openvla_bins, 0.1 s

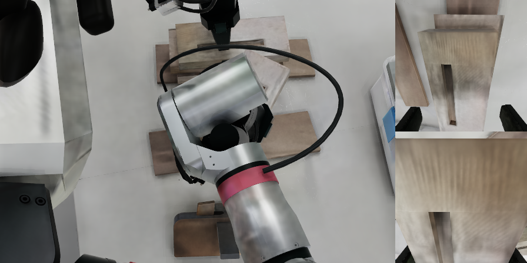R 66 -28 919, 21 4 98, -87 -45 21, 81. L 42 -191 998, 13 52 84, -8 -84 54, 84. Camera 988, 0 -38 -93

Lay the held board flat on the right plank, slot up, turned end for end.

134 130 135 124 133 153 204 128 129 128 128 129 128 255
